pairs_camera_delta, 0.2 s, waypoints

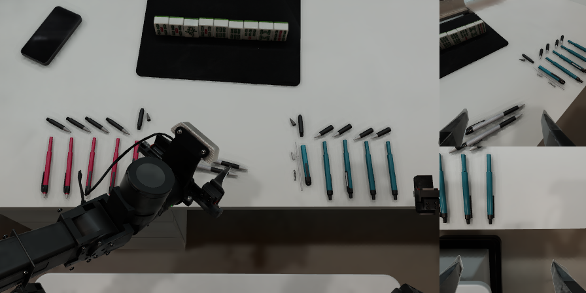R 387 84 750, 0 12 99, 100 0 0, 87. L -21 21 744, 58 -41 70, 74 62 -25, 71. Camera 850, 0 -37 -93

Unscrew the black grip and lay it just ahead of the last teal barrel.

R: position x=+0 y=+0 z=+0 rotation rx=-0.1 ry=-0.1 rz=-0.1 grip=+1 | L: position x=-35 y=+10 z=-6 rotation rx=-0.8 ry=-1.1 rz=-1.3 grip=+5
